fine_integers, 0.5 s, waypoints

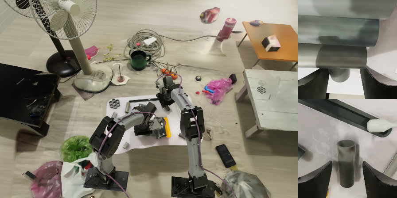R 486 -64 21, 28 19 -94, 57 -82 1, 51. L 278 103 23, 8 -3 -100, -97 -24 -7, 49. Camera -110 21 985, 55 3 -84, 9 -100 2
48622,-6441,2053,-28671,-9011,-5052,5116,27810,10326,2348,-24454,19240,-1222,4889

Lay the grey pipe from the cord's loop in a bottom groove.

48602,-6437,2050,-28611,-9132,-5074,5052,27377,10054,1869,-24787,19153,-986,620
